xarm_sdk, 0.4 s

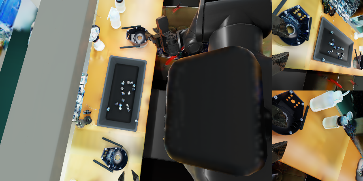R 174 -508 108, 44 -62 -64, -82 -58 0, 34. L 188 269 124, 22 -73 -64, -96 -28 0, 35. Camera 183 26 1014, 3 -19 -98, -99 -14 0
right.set_servo_cartesian([174.3, -507.8, 108.4, -179.8, -49.9, -55.0])
right.set_gripper_position(305)
left.set_servo_cartesian([188.2, 269.2, 123.5, -179.7, -49.9, -73.9])
left.set_gripper_position(312)

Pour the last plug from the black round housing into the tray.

right.set_gripper_position(316)
left.set_servo_cartesian([196.6, 244.4, 94.2, -179.7, -49.8, -72.9])
left.set_gripper_position(317)
